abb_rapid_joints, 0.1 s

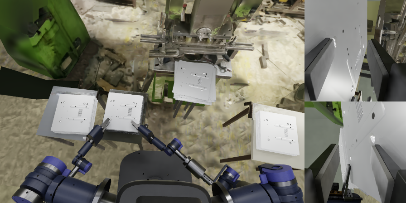R joints 103 -98 -123 -69 13 9 79, 378 167 132, 61 75 -27, -17 -21 -96, 30. L joints 120 84 -79 -101 1 -4 -92, 388 346 130, 85 -44 -28, 25 -13 96, 31. Camera 71 50 1347, 36 0 -93, 3 -100 2
T_ROB_R: MoveAbsJ [103.5,-98.5,-122.7,-69.3,12.7,9.2,78.6], vmax, fine, tool0;
T_ROB_R: g_MoveTo 29.8;
T_ROB_L: MoveAbsJ [120.5,84.3,-79.4,-101.3,1.1,-4.3,-91.9], vmax, fine, tool0;
T_ROB_L: g_MoveTo 30.6;

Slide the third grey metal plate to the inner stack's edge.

T_ROB_R: MoveAbsJ [103.6,-98.3,-123.2,-68.1,12.8,7.6,78.8], vmax, fine, tool0;
T_ROB_R: g_MoveTo 30.2;
T_ROB_L: MoveAbsJ [120.3,84.4,-79.4,-100.5,1.0,-4.8,-92.0], vmax, fine, tool0;
T_ROB_L: g_MoveTo 29.2;
